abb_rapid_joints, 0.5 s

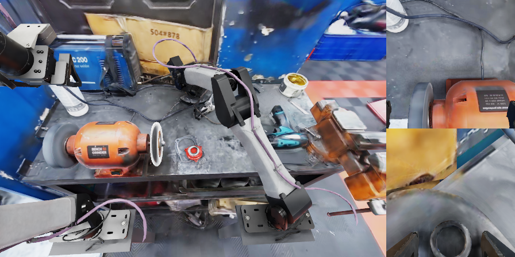R joints 29 156 131 -42 48 60, 568 -87 34, 59 -53 -61, -66 -75 1, 47. L joints 12 74 90 -79 6 11, 271 300 303, 45 -1 -89, -1 -100 1, 90. Camera -50 0 563, 57 -5 -82, -4 -100 3
T_ROB_R: MoveAbsJ [28.9,155.7,130.7,-42.3,48.5,59.9], vmax, fine, tool0;
T_ROB_R: g_MoveTo 46.7;
T_ROB_L: MoveAbsJ [12.0,74.1,89.5,-79.5,6.1,11.4], vmax, fine, tool0;
T_ROB_L: g_MoveTo 89.6;

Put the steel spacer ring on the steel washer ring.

T_ROB_R: MoveAbsJ [29.1,154.4,131.6,-44.3,48.5,60.0], vmax, fine, tool0;
T_ROB_R: g_MoveTo 22.3;
